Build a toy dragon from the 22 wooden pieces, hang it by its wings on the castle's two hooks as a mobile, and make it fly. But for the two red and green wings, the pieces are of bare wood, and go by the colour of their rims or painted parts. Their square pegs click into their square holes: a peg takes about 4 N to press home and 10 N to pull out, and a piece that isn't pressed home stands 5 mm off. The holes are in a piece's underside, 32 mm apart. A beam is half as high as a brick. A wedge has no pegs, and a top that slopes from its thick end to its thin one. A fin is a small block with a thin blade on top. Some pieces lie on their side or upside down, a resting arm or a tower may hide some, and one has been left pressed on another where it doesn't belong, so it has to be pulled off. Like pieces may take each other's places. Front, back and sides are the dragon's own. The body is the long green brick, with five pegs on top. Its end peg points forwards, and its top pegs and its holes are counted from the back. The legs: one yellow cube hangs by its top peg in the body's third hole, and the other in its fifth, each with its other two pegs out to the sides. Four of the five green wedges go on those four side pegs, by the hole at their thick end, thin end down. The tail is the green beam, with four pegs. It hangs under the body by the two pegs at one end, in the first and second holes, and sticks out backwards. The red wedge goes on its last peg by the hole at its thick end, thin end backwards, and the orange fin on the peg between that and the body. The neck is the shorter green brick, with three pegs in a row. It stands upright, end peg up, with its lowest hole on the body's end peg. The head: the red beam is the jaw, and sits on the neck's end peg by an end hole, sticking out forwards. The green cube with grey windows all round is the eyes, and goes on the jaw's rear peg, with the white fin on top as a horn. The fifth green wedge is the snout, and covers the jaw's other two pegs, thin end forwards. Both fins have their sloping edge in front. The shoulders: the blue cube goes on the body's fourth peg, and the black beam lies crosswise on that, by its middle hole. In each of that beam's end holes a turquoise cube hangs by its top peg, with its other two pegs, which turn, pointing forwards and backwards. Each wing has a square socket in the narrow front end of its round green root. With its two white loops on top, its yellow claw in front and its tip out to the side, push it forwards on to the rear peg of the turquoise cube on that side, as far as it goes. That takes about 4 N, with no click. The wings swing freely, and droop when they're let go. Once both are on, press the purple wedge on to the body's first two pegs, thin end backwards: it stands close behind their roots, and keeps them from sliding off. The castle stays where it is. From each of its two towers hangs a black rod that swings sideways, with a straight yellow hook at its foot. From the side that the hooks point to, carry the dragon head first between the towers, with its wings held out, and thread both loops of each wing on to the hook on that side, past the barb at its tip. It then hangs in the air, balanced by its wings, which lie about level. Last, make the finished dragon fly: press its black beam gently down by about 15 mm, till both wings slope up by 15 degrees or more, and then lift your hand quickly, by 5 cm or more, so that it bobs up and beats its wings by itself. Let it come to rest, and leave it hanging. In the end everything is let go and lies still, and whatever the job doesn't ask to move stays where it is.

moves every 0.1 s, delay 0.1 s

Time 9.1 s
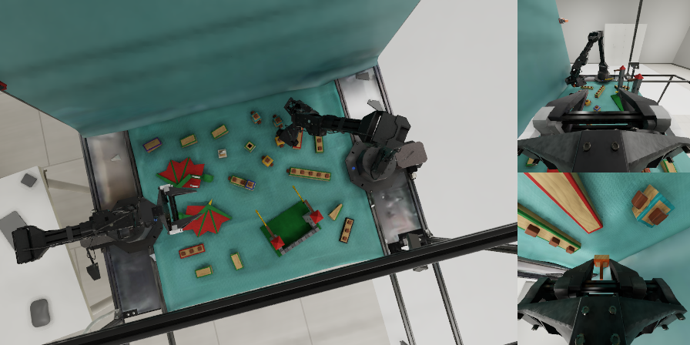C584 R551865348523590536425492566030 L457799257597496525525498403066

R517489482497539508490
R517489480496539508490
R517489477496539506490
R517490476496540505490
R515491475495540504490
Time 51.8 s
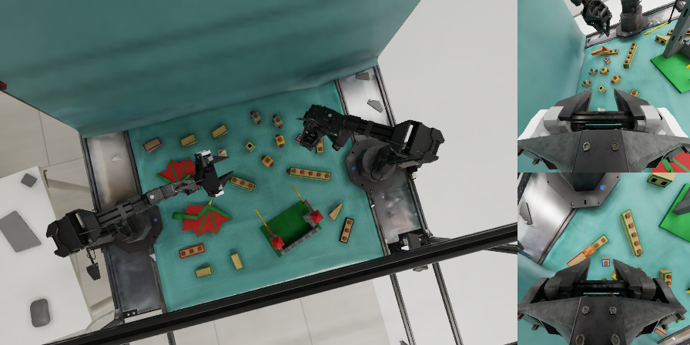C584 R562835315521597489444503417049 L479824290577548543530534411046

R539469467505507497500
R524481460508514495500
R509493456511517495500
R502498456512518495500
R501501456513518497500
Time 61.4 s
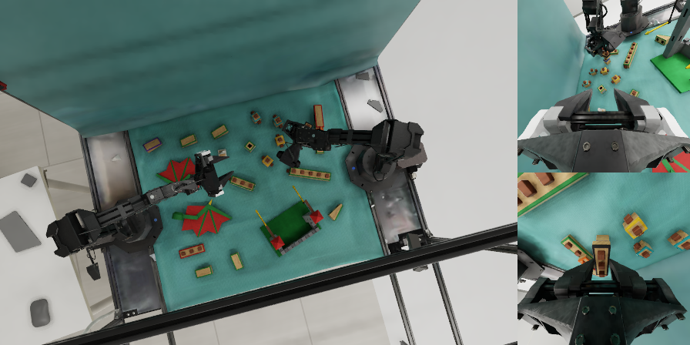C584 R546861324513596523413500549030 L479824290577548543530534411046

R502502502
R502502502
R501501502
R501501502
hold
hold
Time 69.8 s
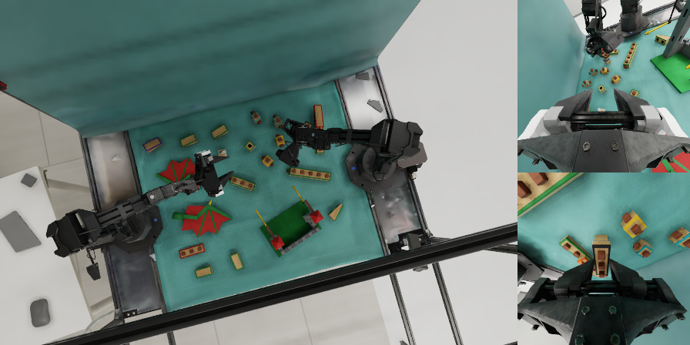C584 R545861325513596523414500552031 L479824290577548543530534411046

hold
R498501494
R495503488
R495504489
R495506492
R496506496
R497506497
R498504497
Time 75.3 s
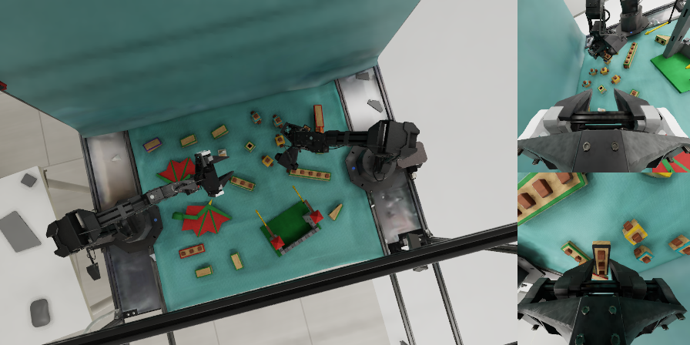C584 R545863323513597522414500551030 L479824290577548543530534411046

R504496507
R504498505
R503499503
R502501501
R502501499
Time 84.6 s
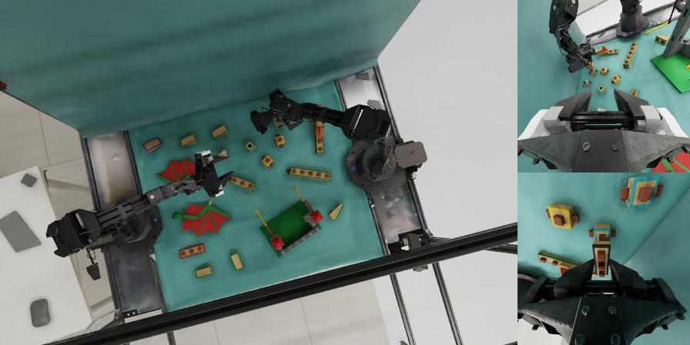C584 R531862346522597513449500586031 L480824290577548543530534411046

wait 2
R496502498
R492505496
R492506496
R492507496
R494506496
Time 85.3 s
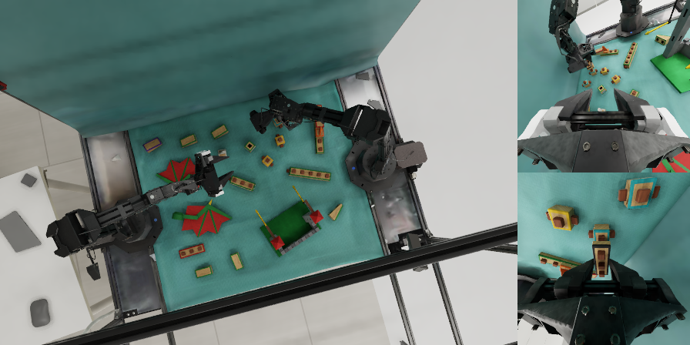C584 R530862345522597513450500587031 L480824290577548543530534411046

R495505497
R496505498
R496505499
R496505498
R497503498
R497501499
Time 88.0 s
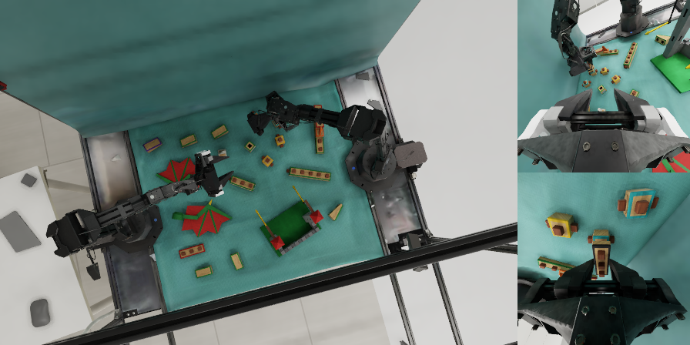C584 R528865345522597513450500586031 L480824290577548543530534411046

R502502500
R502502500
R503502499
R502502500
R502502499
R502502499
R503502499
R502498500
R501494500
R501493500
R502493500
R500495500
R499496500
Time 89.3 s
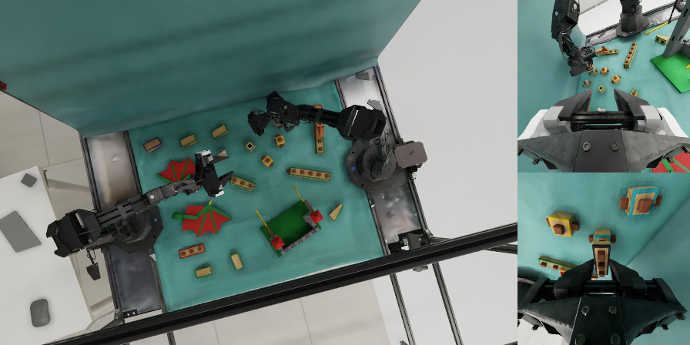C584 R529864344523597512450501587031 L480824290577548543530534411046

R499496500
R499496500
R499496500
R499496500
R499496500
R499496500
R499497500
R499498500
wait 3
R499501500
R499503500
R500504500
R500505500
R500505500
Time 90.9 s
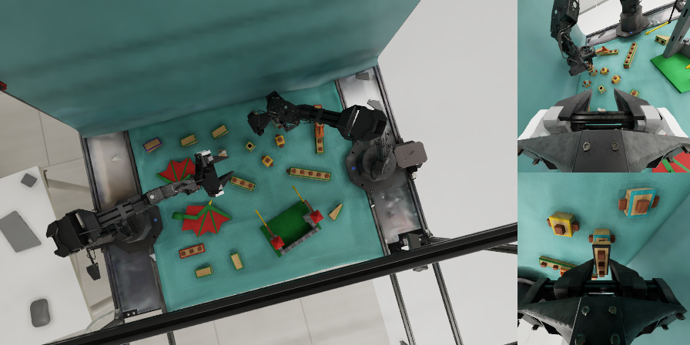C584 R528864344522597513450500586031 L480824290577548543530534411046

R501505499
R501504499
R502505499
R501504499
R501504499
R501503499
R502504500
R501504500
R501502500
hold
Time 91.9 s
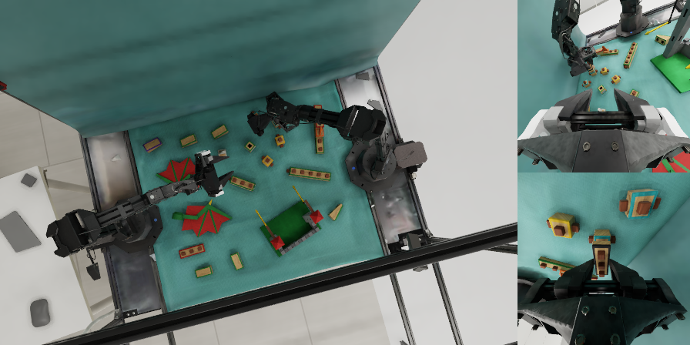C584 R528865344522597513449500586031 L480824290577548543530534411046

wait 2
R500503500
R499505500
R500507499501500498490
R501507499501500497490
R501507499501500497490
R501508499501500497490
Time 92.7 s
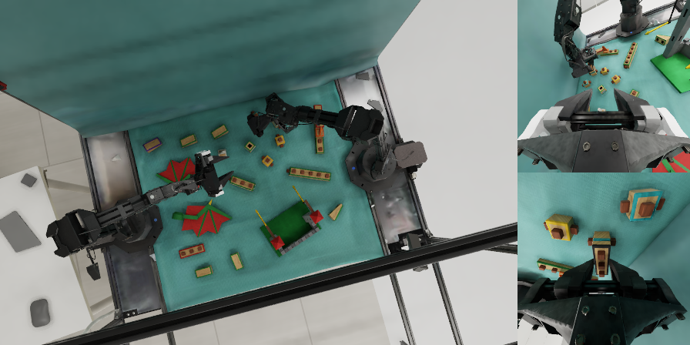C584 R529867344524596514450500587031 L480824290577548543530534411046

R501507499501500497490
R501506499
R501507499
R501507499
R500505500498500501490
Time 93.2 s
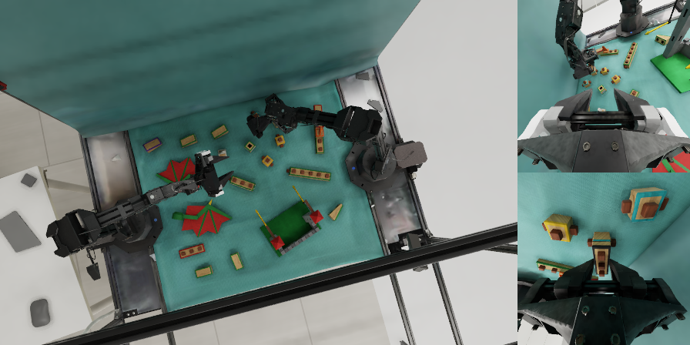C584 R529867344526595515450500586031 L480824290577548543530534411046

R499501501497500504490
R499501501497500504490
R498499501498500503490
R497499501
R498500501
R498500501
R498500501
R498500501
R498500501
R498500501
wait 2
R499490500 L499497508501495500500
R500479500500500500490 L497493517501490500500
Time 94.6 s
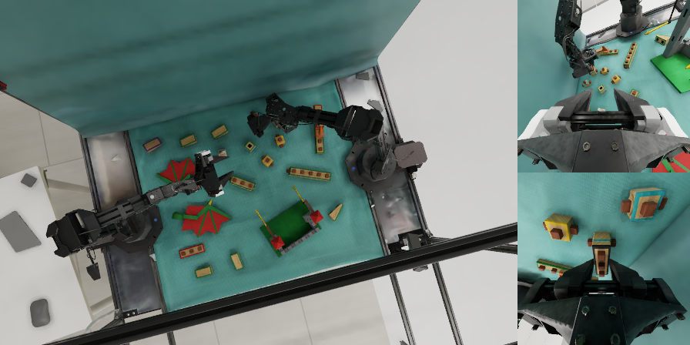C584 R529867344524596513450500586031 L479824291576547545531534411046

R486466499 L490494530501482503500
R471455498501498502490 L485496538499476505500
R454454493501496503490 L475509534492472510500
R447460488501495502490 L468519527488471515500
R445474484501495501490 L467529508480476519500
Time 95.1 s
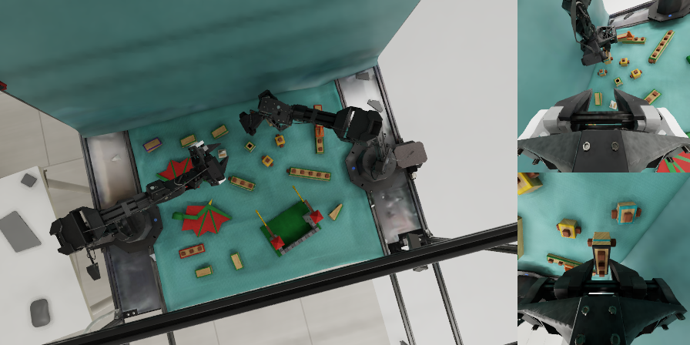C584 R518853342525596514449501586031 L470826304549558565554538425046

R446483483501495501490 L468533492475481520500
R450493483501496501490 L476533474471489519500
R453497483501497502490 L482529463469494517500
R467511488 L491522458470499513500
R480522493 L497515457471502509500
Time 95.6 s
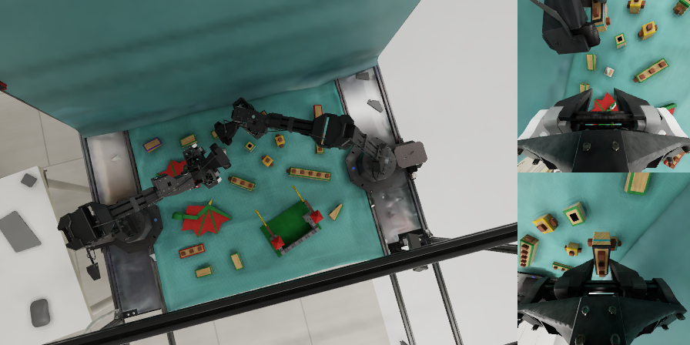C584 R498854334525595516444501583031 L459840293517591538556523420046

R489521499 L501507462476503505500
R493515502 L503503468480504503500
R497506502 L504500477486503501500
R499501502 L504499484490503500500
R499498501 L503498493495501499500
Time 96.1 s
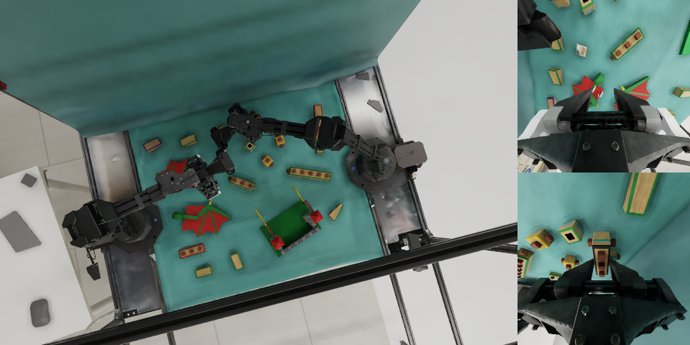C584 R496862333524596516444500583031 L459843279512599509550502413046

R499497501 L502498499
R499496502 L502497502
R499496501 L503497503
R499496501 L503497503
R499496501 L502498503
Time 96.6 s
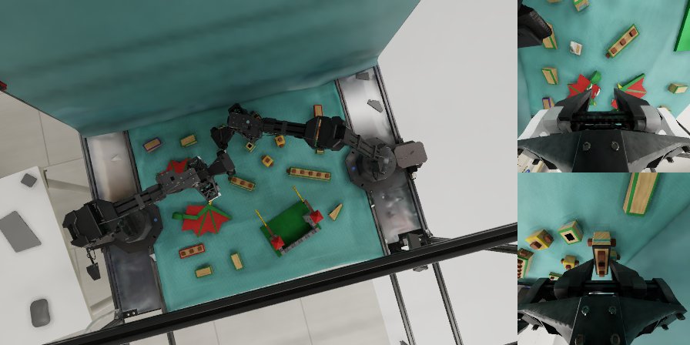C584 R496862333524596516444500583031 L459843278512599507549500413046

R499496501 L501498502
R499497501 L501499502
R498497500 L501499501
R499497501
R499497500
R498497500
R499497500
R499497501
R499497501
R499497500
R499497500
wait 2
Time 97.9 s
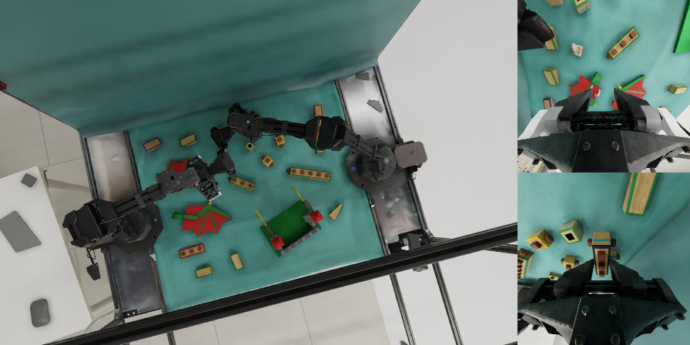C584 R496861333523596516444500583031 L460842279513599508549500413046

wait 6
R497501507
R493501514
R493505517
R497514518
R501516514
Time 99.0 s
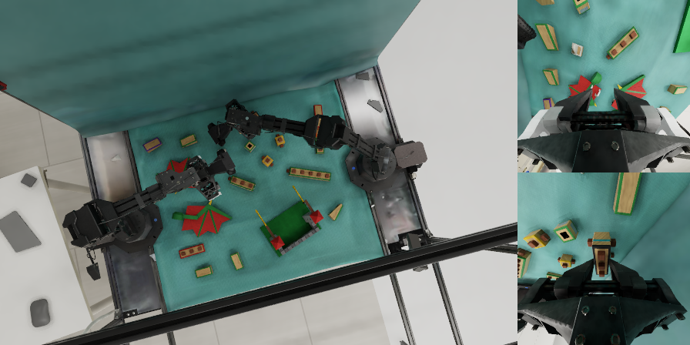C584 R493859337521596517444498583031 L460842279513599508549500413046

R504517509
R504515505
R504516503499499497490
R506516502499499496490
R506516502499499496490
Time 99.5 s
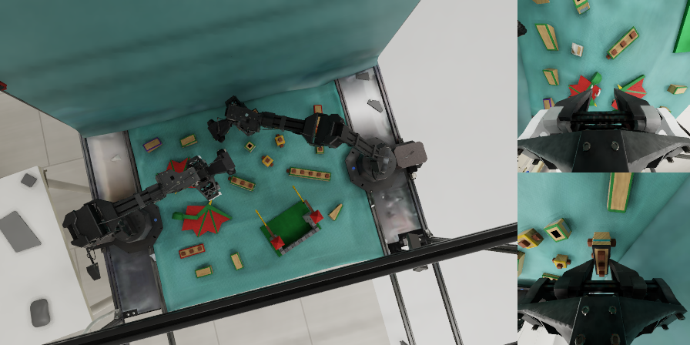C584 R492859339520597517444497583031 L460842279513599508549500413046

R506516502499500496490
R506515502499500496490
R506516502499500496490
R506516502499500496490
R505512501
R503507501
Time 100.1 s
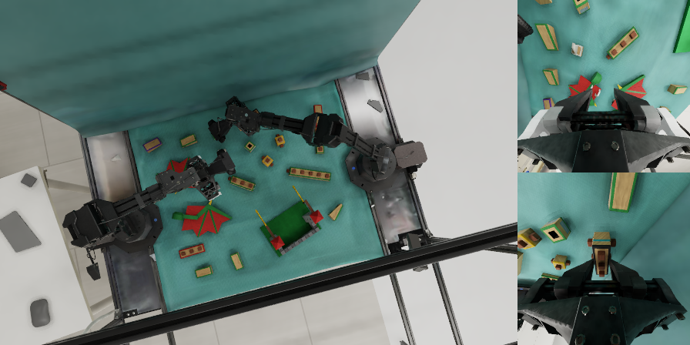C584 R494863340523596516444499583031 L460842279513599508549500413046

R501503501
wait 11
R500500499
R500501499
hold
R501502498
hold
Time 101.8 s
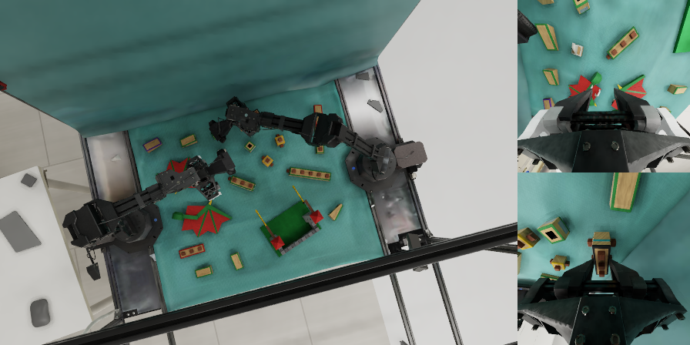C584 R494864340523596516444500583031 L460842279513599508549500413046

hold
hold
hold
R500501499
R501503500
R501503500
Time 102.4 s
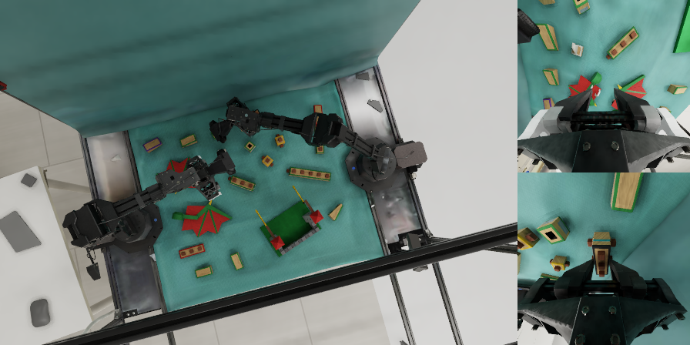C584 R494865340523596516443500582031 L460842279513599508549500413046

R500503500
hold
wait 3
R500502500
R501505500
R501508499499500501490
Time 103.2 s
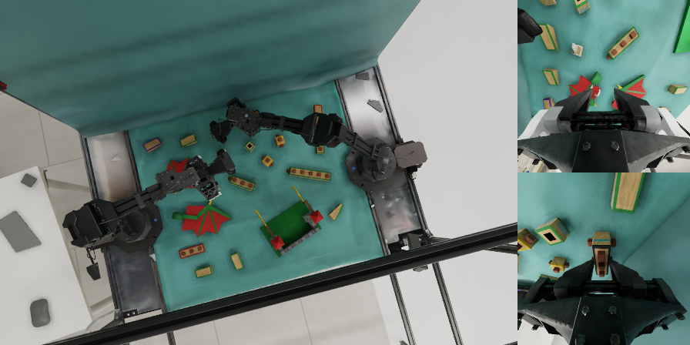C584 R494866340523596516443500582031 L460842279513599508549500413046

R502510499
R502510499498500501490
R502509499497501502490
R502510499497501501490
R502510499
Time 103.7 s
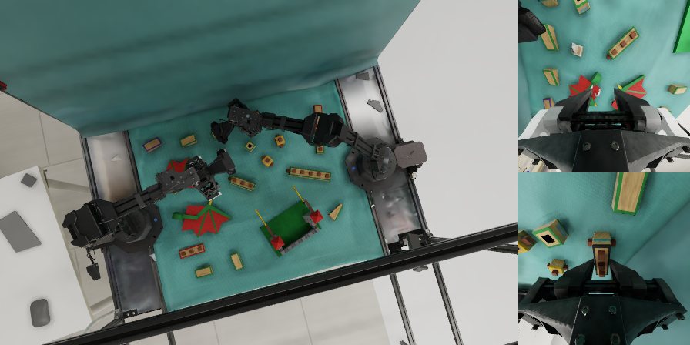C584 R494867340520597515443499582030 L460842279513599508549500413046

R502511499
R502511498
R501508499500500498490
R500504500502500496490
R501504500502500496490
R501505500
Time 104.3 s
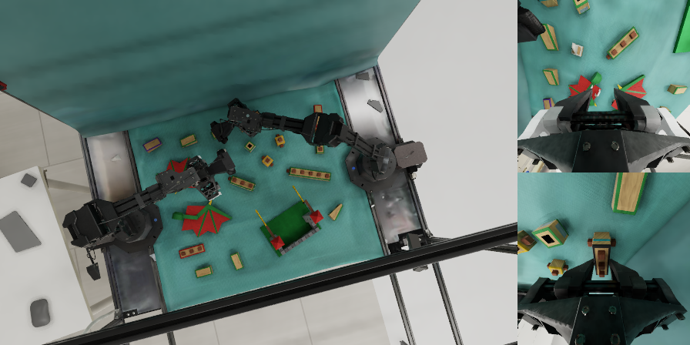C584 R494867340522596516443499582031 L460842279513599508549500413046

R501505500
R501506501
R501505501
R501505501
R501506500
R501506500
R501505500
R501506500
R500505500
R501506500
R500505500
R501505500
R501505500
R501505500500500499520 L498502496502500506500
R501505500499500499520 L496503493505500511500
R500505500500500499516 L495503488512500518500
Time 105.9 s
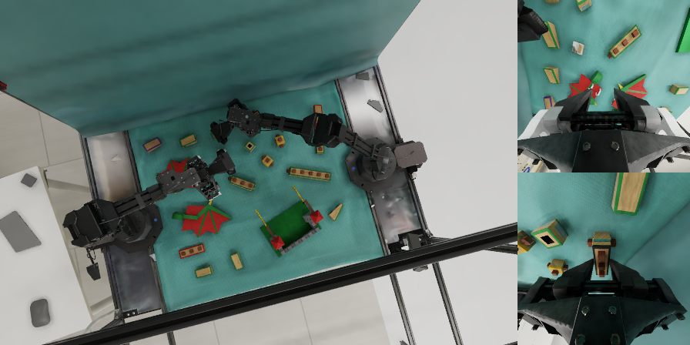C584 R495869340524596516443500582047 L458843278507599510551505414046

L495501487518500523500
R498497500 L500493489527500523500
R498496500 L503485493534500521500
R498496500 L511476494539500513500
R498497500 L516469494541500507500
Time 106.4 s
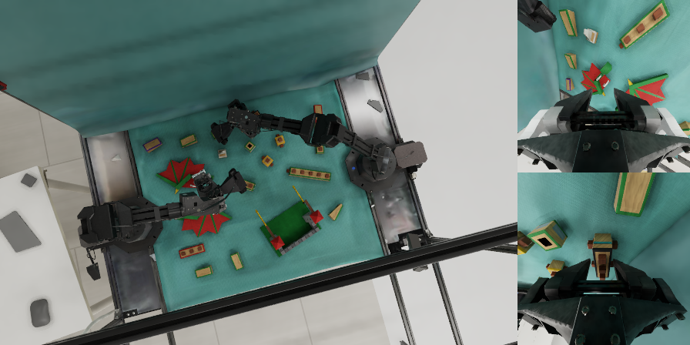C584 R495870340524596516443501582049 L458840273477585547546552428046

R495484498 L523463490542501498500
R494471497500500502500 L527459486542502493500
R492464482496494505500 L529457478541504487500
R491460467493489508500 L530455472539506483500
R494467452490484512500 L528457468535508480500
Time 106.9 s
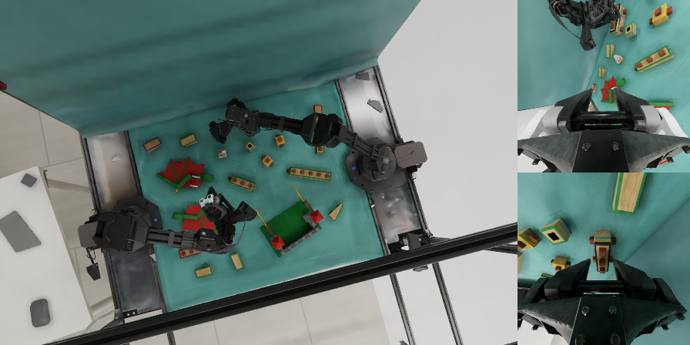C584 R493861336520597514440501580049 L469825265485546588554578468046

R500481443488481513500 L525459466531508479500
R505492448489484512500 L519466469524507481500
R507497458491487510500 L515470472520507482500
R508503471494492506500 L510477479514506486500
R507508481496495504500 L507483483511504490500
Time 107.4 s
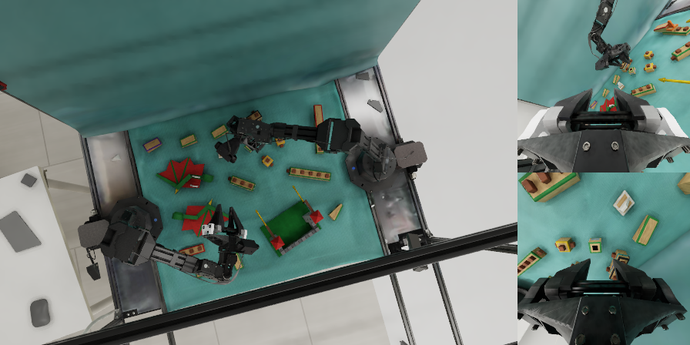C584 R493857317503600502424501565049 L477812253503515599571569487046

R504507489498497502500 L503489491506502494500
R503503494 L502492496504501496500
R502499496 L501494498502501497500
R502498496 L501495498
R502498496 L500496498
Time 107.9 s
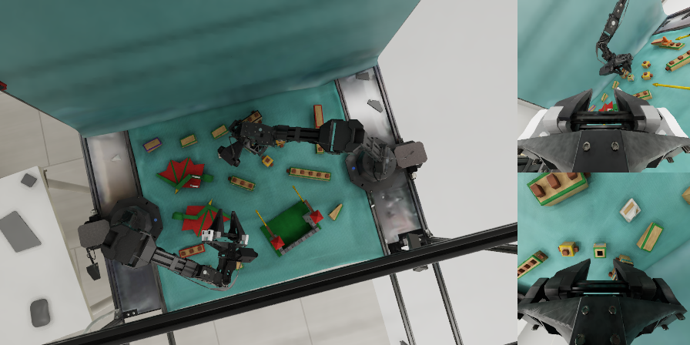C584 R494859315501600501423501564049 L478811251505511599574567489046

R502498496 L500495498
R501499497 L500496498
L500498499
hold
hold
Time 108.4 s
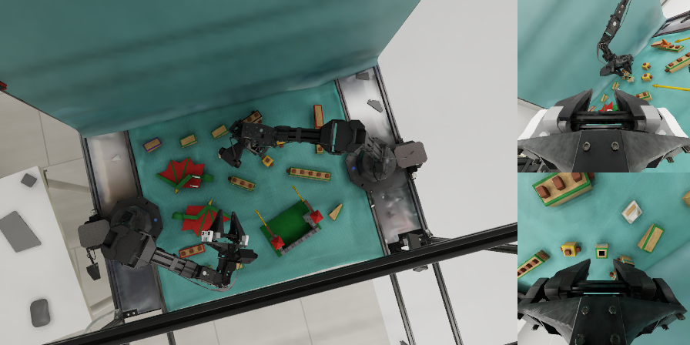C584 R494859314501600501423501563049 L478810251506510599575566489046

hold
R500509499
R500517498499499501500
R499523498
R501527498
R501527500
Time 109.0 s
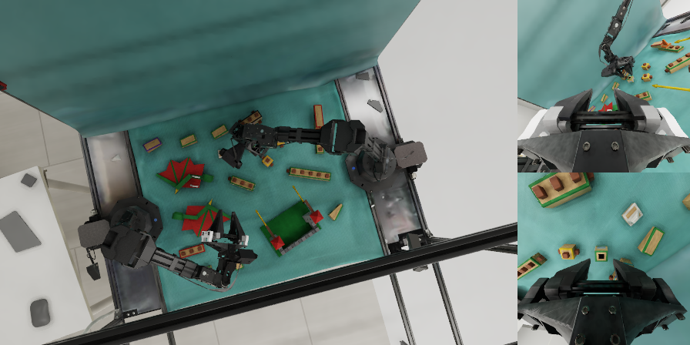C584 R494863314498600500422498563049 L478810251506510599575566489046

R502525500
R502519500
R503514500
R503511500
R502511499
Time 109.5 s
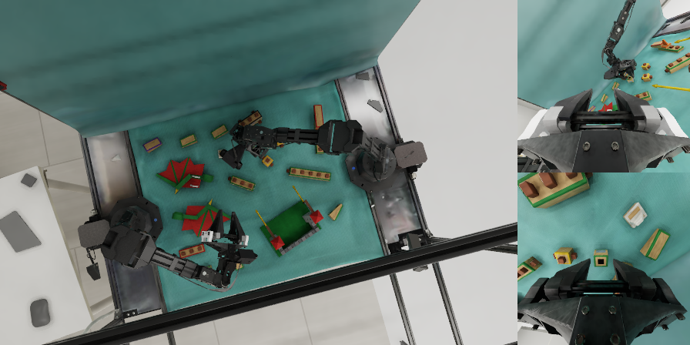C584 R494866314498600500422498563049 L478810251506510599575566489046

R502510500
R502511499
R502507500
R501504501
R500502500
hold
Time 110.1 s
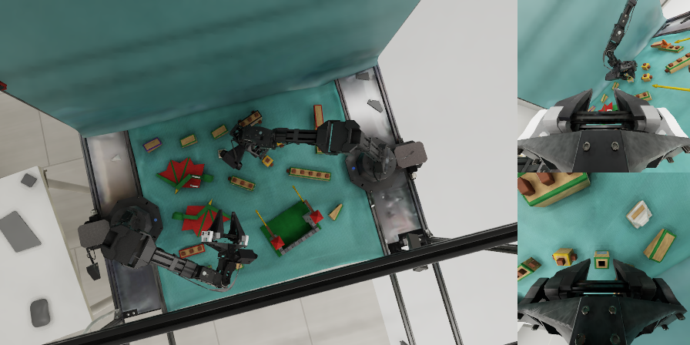C584 R494869314500600500422500563049 L478810251506510599575565489046

hold
hold
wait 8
R500500500500500500460
R499499500500500500460
R499499500500500500465
